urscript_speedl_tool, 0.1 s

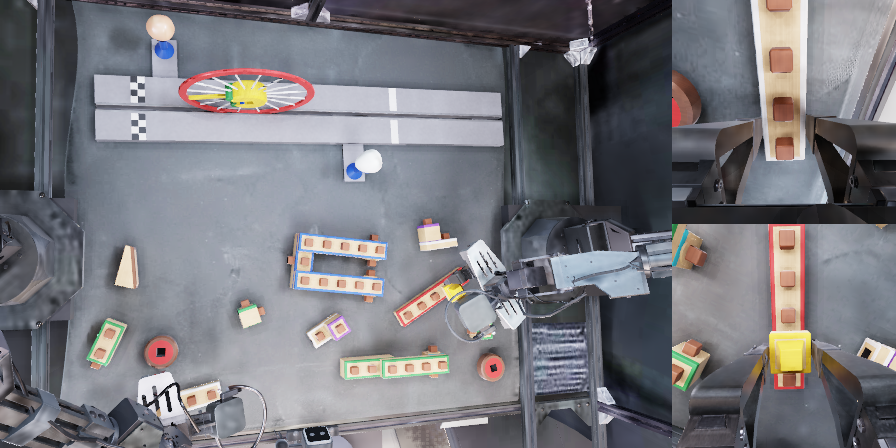R 450 812 -56, -26 95 -18, -52 1 85, 30. L -52 851 -238, 0 100 -1, 19 -1 -98, 31. Camera 870, 27 96 7, 96 -27 0

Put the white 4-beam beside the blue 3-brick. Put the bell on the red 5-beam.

speedl(in_tool([-0.003, -0.002, 0.003, 0.00, 0.00, 0.00]), a=5) # right
rq_move(255) # right
speedl(in_tool([0.004, 0.001, 0.000, 0.00, 0.00, 0.00]), a=5) # left
rq_move(255) # left
